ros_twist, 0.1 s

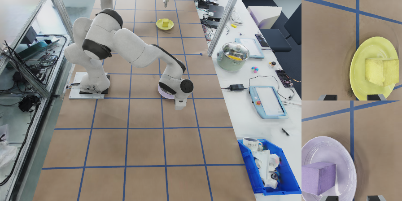R 545 -547 128, 1 42 -91, -1 -91 -42, 27. L 559 563 127, -1 -50 -87, 0 -87 50, 28. Camera 335 -1138 1010, 4 53 -85, 100 -3 3

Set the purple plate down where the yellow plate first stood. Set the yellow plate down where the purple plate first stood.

finished: true
